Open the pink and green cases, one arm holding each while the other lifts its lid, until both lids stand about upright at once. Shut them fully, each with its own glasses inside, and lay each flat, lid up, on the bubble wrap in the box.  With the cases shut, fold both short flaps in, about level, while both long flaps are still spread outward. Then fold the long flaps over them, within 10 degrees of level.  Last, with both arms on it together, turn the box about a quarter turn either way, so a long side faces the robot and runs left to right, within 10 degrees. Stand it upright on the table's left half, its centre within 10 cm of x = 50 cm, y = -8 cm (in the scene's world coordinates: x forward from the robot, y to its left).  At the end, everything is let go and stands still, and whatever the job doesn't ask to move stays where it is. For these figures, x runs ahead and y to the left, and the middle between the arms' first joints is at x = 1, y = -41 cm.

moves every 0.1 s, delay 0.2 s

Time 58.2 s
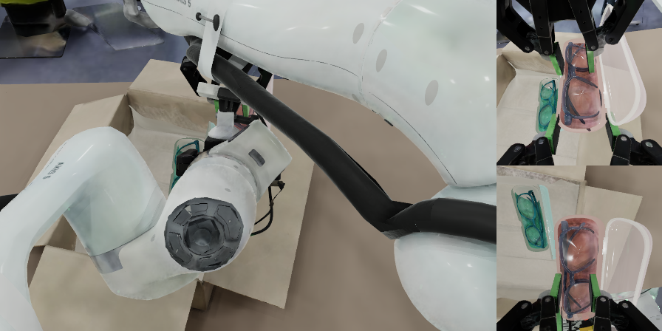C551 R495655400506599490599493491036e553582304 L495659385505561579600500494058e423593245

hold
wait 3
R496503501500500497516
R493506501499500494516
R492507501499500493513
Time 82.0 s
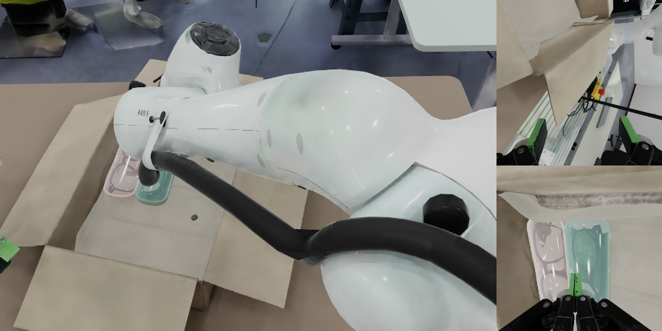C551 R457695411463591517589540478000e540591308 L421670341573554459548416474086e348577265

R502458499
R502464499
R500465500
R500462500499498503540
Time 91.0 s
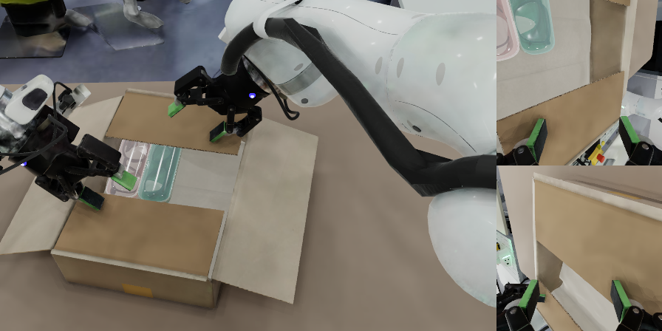C551 R474674410429571498571571501086e561582309 L452674373570571488570429490086e369572282

hold
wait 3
R501477500 L499477500
R502454499 L498455500
R516451494500499503500 L483454500500498498500
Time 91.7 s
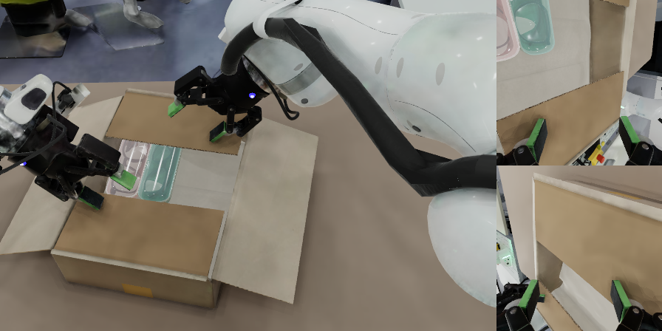C551 R474673410429571498571571501086e561581308 L453672373570570489570429490086e368572281

R531471489500498504500 L469474500499496497500
R539497488499499504500 L462496499499496497500
R534499488500499504500 L466498499500497497500
R531499487500499504500 L466501499500497497500
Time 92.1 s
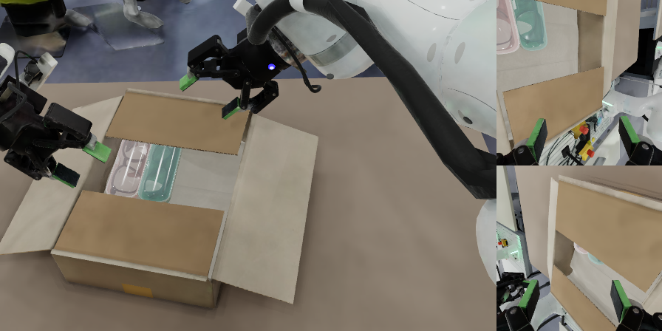C551 R482658408427568497568573501086e568578302 L444658374573568492567426493086e360573272

R522500491500499503500 L477502499
R523499491500499504500 L477500499500499499500
R526499490500499504500 L473500501500498498500
R536500487500499504500 L462501500500497497500
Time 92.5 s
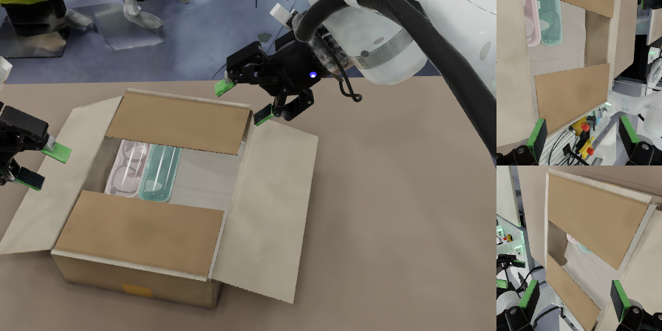C551 R494658405424565496565576502086e574576298 L433658373576565495564424495086e355575266

R524498491500500503500 L474500498
R520500491500499503500 L478500499500498498500
R525502490501499503500 L474502501499497498500
R537501488500499504500 L462502500499497497500
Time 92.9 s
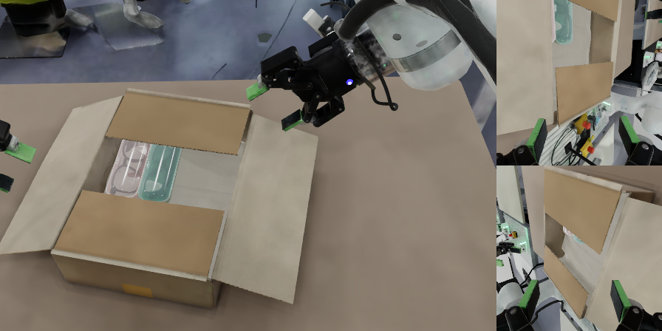C551 R505658402422562496562578502086e579575294 L421658373579562498562421497086e352576262

R525497490500499503500 L475499498
R520501491500499503500 L478502500500499498500
R523505491500499503500 L475506501500498497500
R531505489500499504500 L468507500500497497500
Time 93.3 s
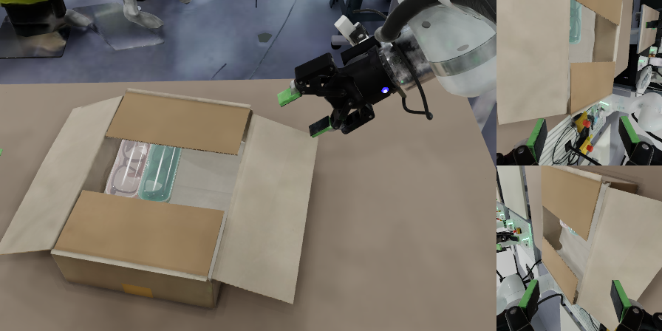C551 R517658399419559495559581503086e583574292 L410658372581559501559419500086e351577260

R520500492501499503500 L480503499
R505508496 L494508500499499499500
R500515497500500502500 L498513500
R502516499 L496517501500499498500
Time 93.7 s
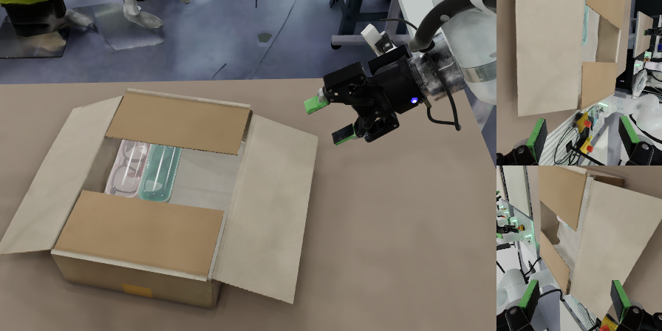C551 R526660397417556494556583503086e585574291 L401660372583556503556417502086e350577259

R503511500 L498511502
R501506499501499502500 L498509502500499499500
R500506499 L498508501
R501508499 L498508501500499499500
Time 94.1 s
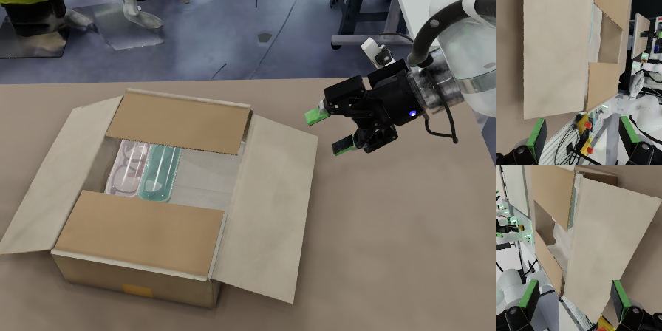C551 R527666396417555494555583503086e584574293 L400666372584554504554416503086e350577262

R501507500500500502500 L498507501
R501506499 L498508501
R502505499 L499506501500499499500
R500501499 L499503501
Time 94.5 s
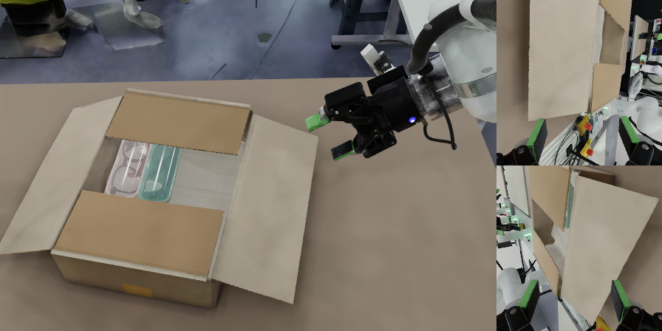C551 R528669396416554493554584503086e583575295 L399668372585553505553415504086e350577263

hold
hold
hold
hold
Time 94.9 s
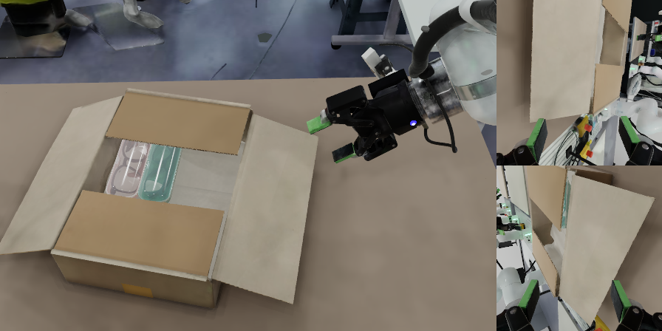C551 R528670396416553493553584503086e582575296 L399670372585552506552415505086e350577264

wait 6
R500515500 L501513501
R500530500 L502526501500501501500
R500541501 L503535502
R499525503 L503520503
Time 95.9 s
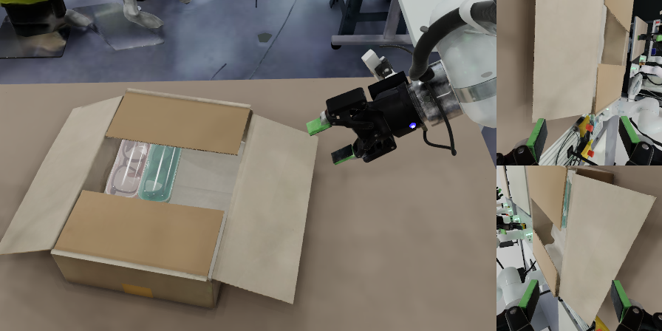C551 R528672395415553494553585504086e582575297 L399673372585553505553415504086e351576266

R497518503 L501519503
R496521502501501500500 L501526502
R495529500 L502534501
R485518500 L510527503
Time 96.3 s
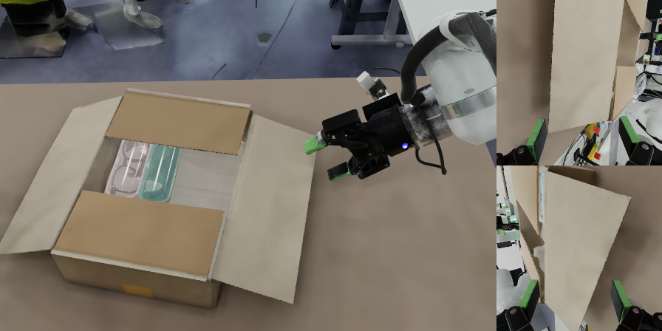C551 R527683396415553494553585504086e578577303 L399683372585553505553415504086e355575275

R476501502 L514516504
R470497502 L520509502
R472501500 L523504501
R485502500 L525499502
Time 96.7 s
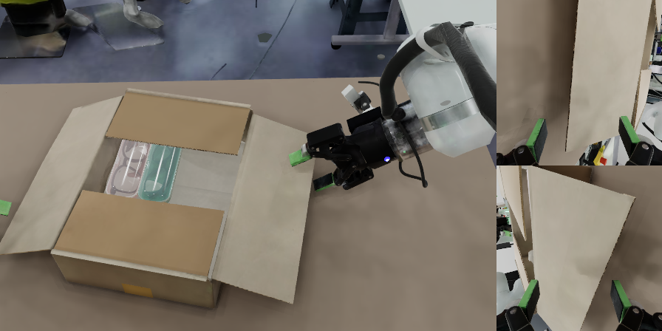C551 R520689395415553494552585504086e575578306 L403693373585553504553415504086e362574286

R497502501 L524499501
R502493502 L514500500
R500485501 L505500500
R499479500 L500485500
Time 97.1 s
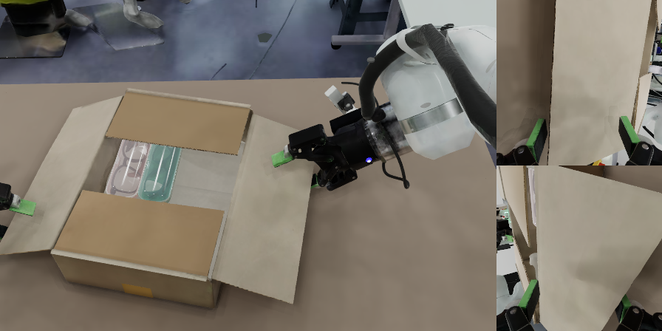C551 R515689395415553495553585504086e574578305 L413694374585553504553415504086e363574287

R499479499 L504470499
R500482499 L498461500
R502482499 L491464500
R503481499 L491468500
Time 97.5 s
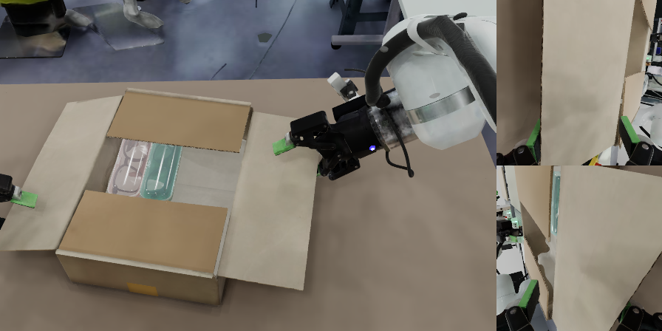C551 R515681395415553495552585504086e577576301 L414686374585553505553415504086e358574281

R502481499 L497465500
R500483499 L504463499
R498485500 L508464497
R498488501 L509473497
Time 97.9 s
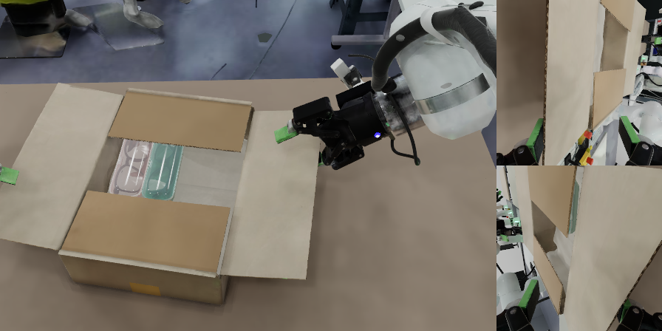C551 R515672395415552495552585504086e580575297 L412670374585553505553415504086e351576268

R497489501 L514477495
R495488501 L520477494
R494486501 L525472493
R492485502 L527478494500499503500
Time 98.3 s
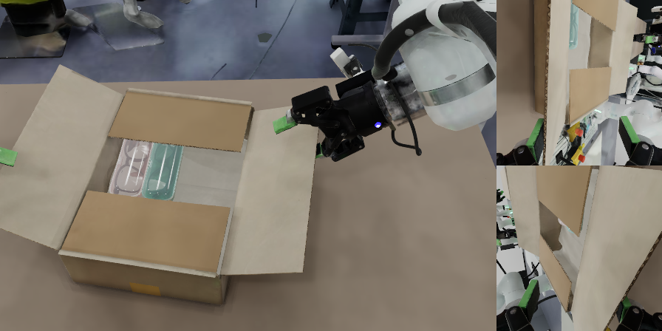C551 R514668395415552495552585504086e581575295 L416660373585553505553415504086e349577261

R492486503 L530485493500499506500
R490486503 L533488492500500508500
R489487503 L533493492500500508500
R487488503 L533499493500499509500
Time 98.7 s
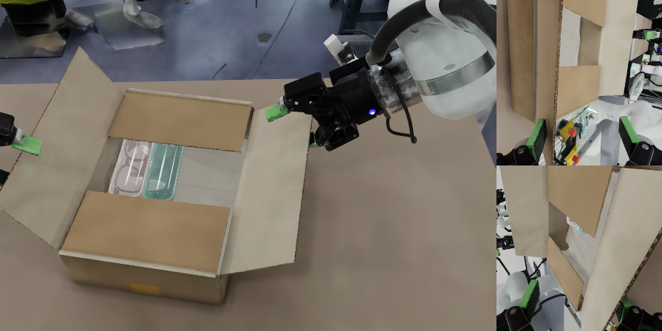C551 R511662396415552495552585504086e581574293 L428652371581558504558419504086e350578257

R487488504500500498500 L534503493500499510500
R485489504 L534509494499499511500
R485489504500500497500 L531513496499499510500
R485490504 L530517497500499510500
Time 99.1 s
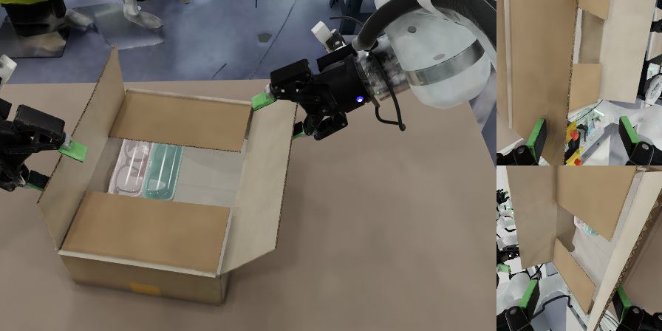C551 R505656397415553495553585504086e581574292 L442652368573569504569427504086e354577258

R484493505499500496500 L528520497500499510500
R482497505499500495500 L525523498500499510500
R482500506500500494500 L522524499500500509500
R489500504500500496500 L513514500501500506500
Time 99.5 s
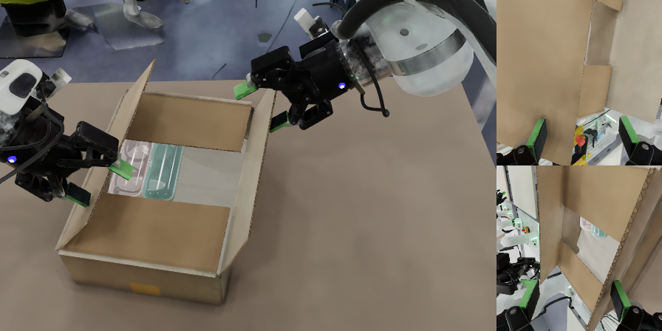C551 R499652398417556494556583504086e580574292 L455660366561579503579439505086e361574263

R490499504500500496500 L509511500501499504500
R488499504500500496500 L505513500500499504500
R484500505500500495500 L507518500500499505500
R488501505500500495500 L507514502500499505500
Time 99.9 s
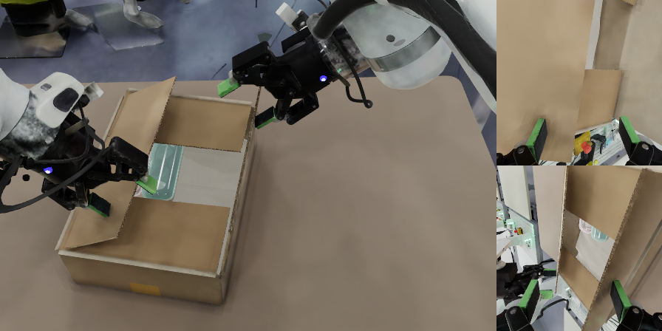C551 R493652399421561494560580504086e578574293 L460667366554584503584446505086e367572268

R495501504500500497500 L504506501
R498500502 L502504500
L501505501
L502507501
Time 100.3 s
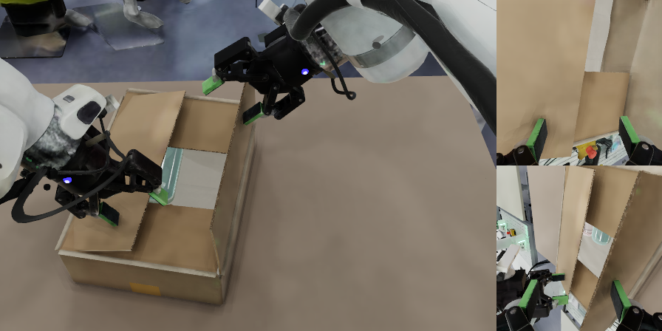C551 R489652400424564495564577504086e576575294 L462673366549587502587451506086e371572272

L502507500
L502504500
L501504500
L502504501
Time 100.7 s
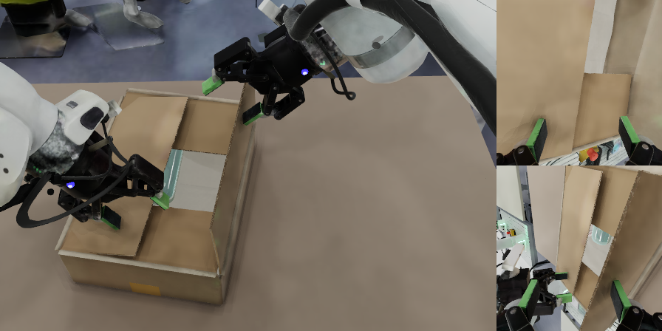C551 R489652400424564495564577504086e576575294 L462676366549587502587451506086e372572273

L501504501
hold
hold
hold
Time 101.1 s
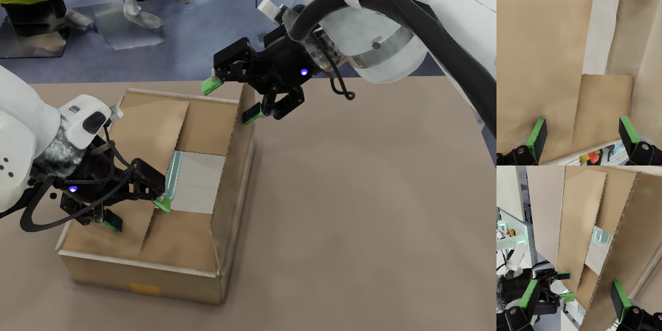C551 R489652400424564495564576504086e576575295 L463677366549587502587451506086e373572274

L501498500
hold
hold
hold
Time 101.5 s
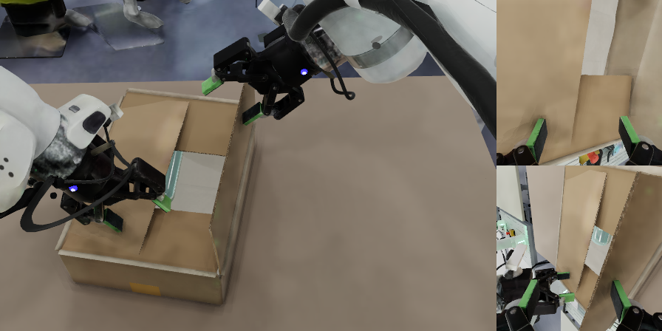C551 R489652400424565495564576504086e576575295 L463677366549587502587450506086e373572274

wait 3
L500485500
L499470500
L498468499
L493476505498494501460
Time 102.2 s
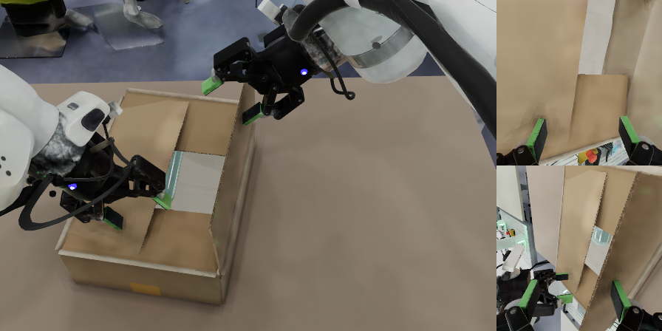C551 R489652400424565495564576504086e576575295 L463673366550586503586450506086e372572273

L492481511497487501460
R486505504500501495500 L488487518497487500460
R473510507500501491500 L484496520497489500460
R462512509501500489500 L482506523497490501460
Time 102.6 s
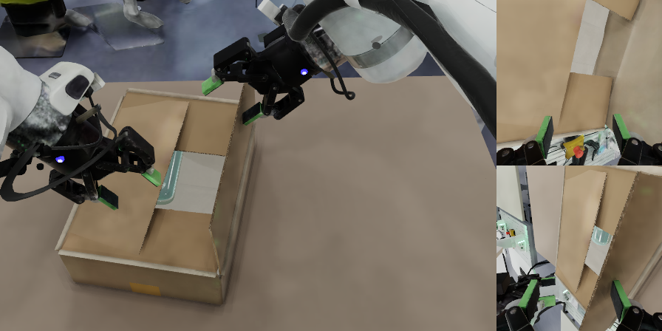C551 R489652400424565495565576504086e575575295 L461663369550586507585450518069e369572268

R468517508501500489500 L485504524497490500460
R476520508501500490500 L485502524497490500460
R476522507500500490500 L483504525497490500464
R478527506500501490500 L484504525497490500474
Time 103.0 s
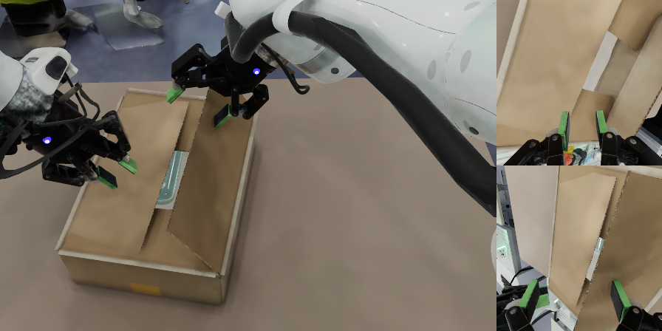C551 R476658402435576495576565505086e567577301 L453663377549586510580450533031e370572269

R482530506501501490500 L484504524498490499484
R485531504501500490500 L483503524498490499493
R490522503500500494500 L482504526497489499500
R494513503 L482504529496489498500
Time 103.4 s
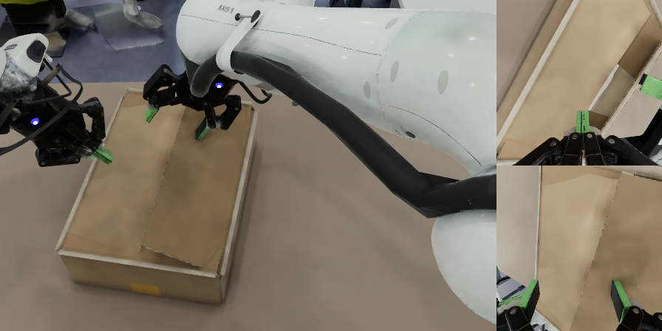C551 R467671404447585496585553505086e559581306 L445664387548586515573451547000e372572273

R500507502 L485504524497491499500
R499505500 L485504523497491499500
R498505500 L483502526497489498500
R498504500 L483504525498491498500
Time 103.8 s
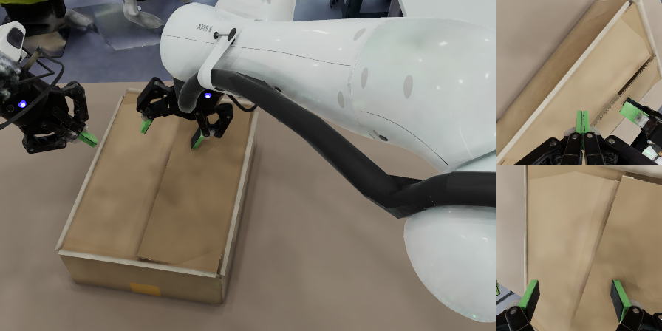C551 R465676405450587496587550505086e555584309 L438666397548586518564452560000e374572278

R499488500 L486505521498492499500
R500472500 L489503520498491498500
R501460499 L483503525497490498500
R502475498 L489503516498495499500
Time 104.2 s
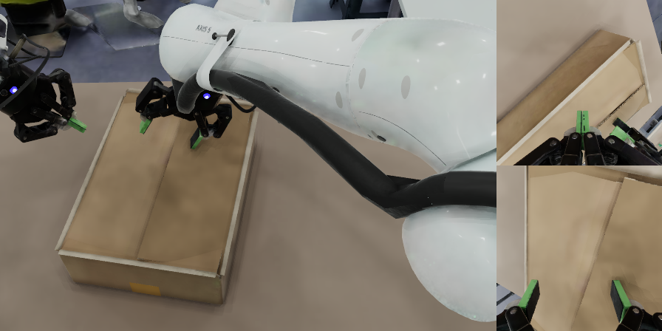C551 R465674405450586496586550505087e556583309 L431667406548585523553452570000e375572282

R514490496507497497460 L499501505
R526495494514494495460 L503499499
R524490491511496497460
R526495489508496497460
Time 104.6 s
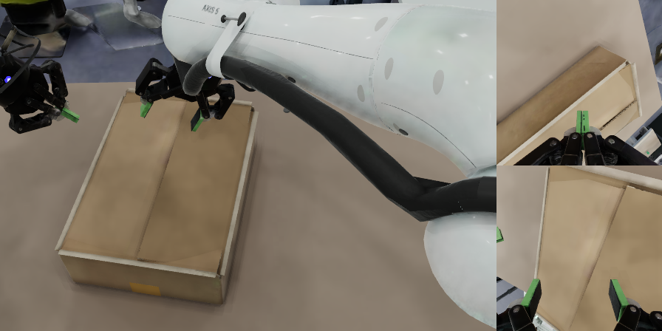C551 R468665405452588500587548512078e559581305 L427668411547585524547453574000e376572286

R529507495510495496460
R535509492512495496460
R524502490507497498460
R523502492507497497465
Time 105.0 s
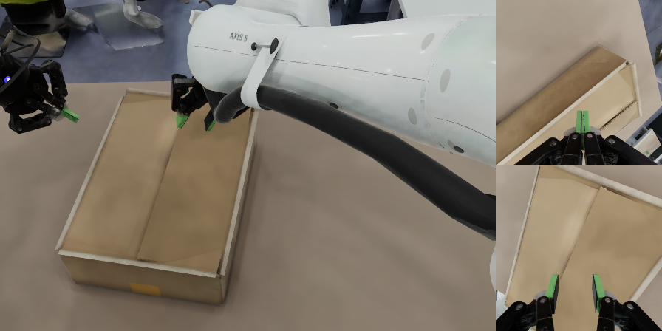C551 R480665403456589510588541525040e567577298 L427668411547585524547453574000e376572286

R527505495509495495474
R535507491510495495484
R525502491507497498493
R518501494506498498500
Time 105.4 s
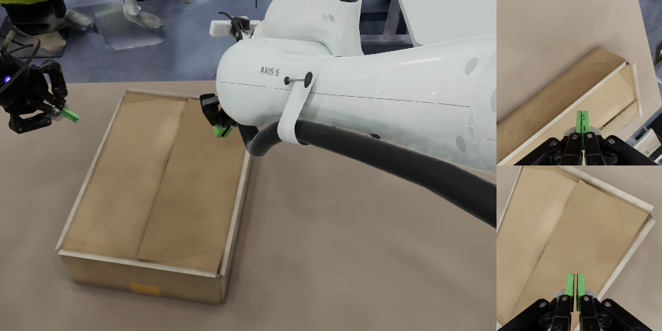C551 R491666400460590519588532535003e574574291 L427668411547585524547453574000e376572286

R516504496506497497500
R518503495505498497500
R514500494504498499500
R510501496503498499500
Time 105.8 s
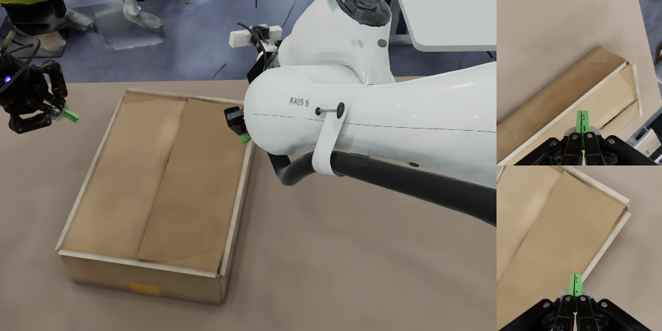C551 R500667399463589525588526540000e580573286 L427668411547585524547453574000e376572286

R508502497503498499500
R508501498503499499500
R508500497503499499500
R508501496
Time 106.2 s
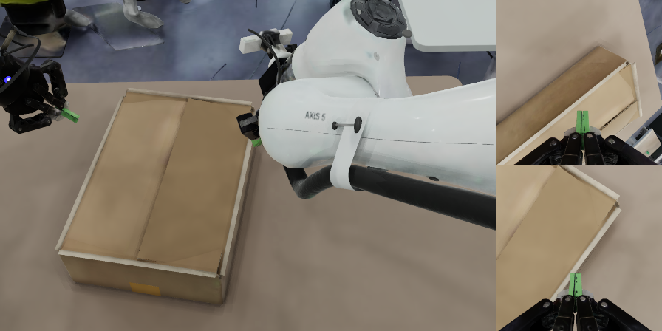C551 R504668398463589528587522544000e583573283 L427668411547585524547453574000e376572286

R508501497502499499500
R504500498
R502500498509479492500
R500500498517458485500
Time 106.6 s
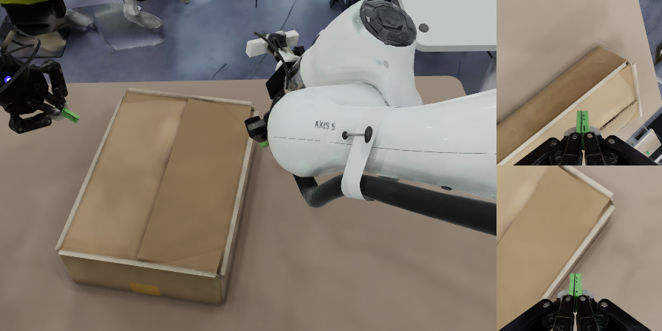C551 R507668397464589530587520545000e584573282 L427668411547585524547453574000e376572286

R500500499519452484500
R502500500518453484500
R501500499510473491500
R500499499502494499500
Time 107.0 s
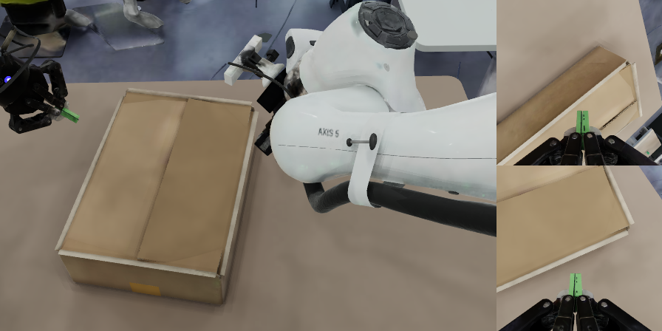C551 R507668397465589530547489587000e586573282 L427668411547585524547453574000e376572286

hold
R499500498
R499500498
hold
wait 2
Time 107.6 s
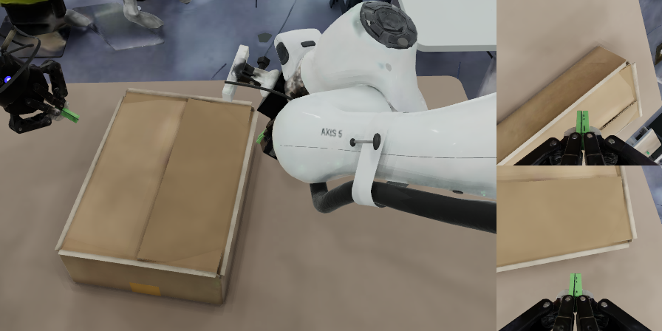C551 R507668397465589530534482592000e586573283 L427668411547585524547453574000e376572286

hold
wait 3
R501515501 L501515500500499500500
R501530502500498500500 L502530500
R501538504 L503538500500498500500
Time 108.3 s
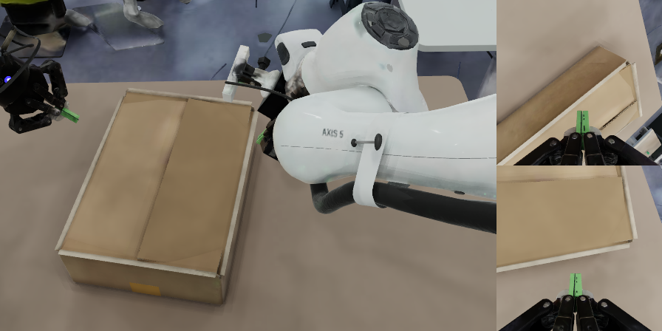C551 R507669397464588530534482592000e586573283 L427668411547585524547453574000e377572286

R499535505 L504534501501497500500
R499529504500499500500 L503528501
R500527503500498500500 L502527500
R499520503 L502521500
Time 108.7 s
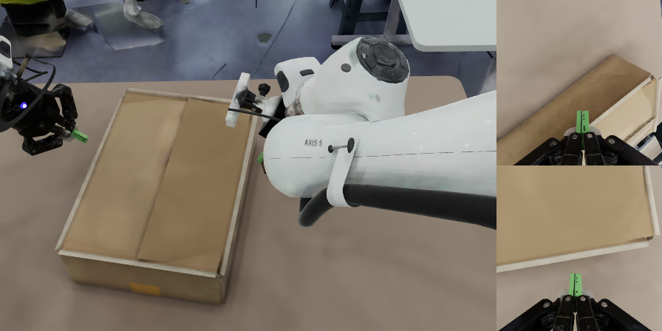C551 R508683397464589529532482593000e581573289 L428683411546585525546453576000e380574292

R493511503 L507511500500499499500
R490506504 L510506498
R489505505 L511505498
R494505504 L506504500
